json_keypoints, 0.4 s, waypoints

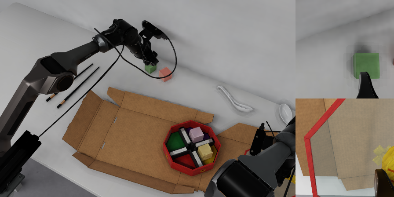R 326 -417 118, 4 -1 -100, 100 5 4, 24. L 573 98 84, 45 -17 -88, -36 -93 -1, 44. Camera -201 -297 984, 54 28 -79, 46 -89 0
{"right": {"points": [321.2, -415.8, 237.9, 303.8, -417.9, 117.1, 347.6, -415.8, 118.8]}, "left": {"points": [518.7, 118.3, 189.3, 561.5, 68.3, 84.0, 584.6, 127.7, 84.5]}}

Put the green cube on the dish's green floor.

{"right": {"points": [321.1, -415.6, 238.0, 310.7, -417.4, 117.5, 340.6, -416.0, 118.7]}, "left": {"points": [525.0, 128.5, 186.8, 567.2, 79.1, 81.0, 589.6, 138.7, 81.3]}}
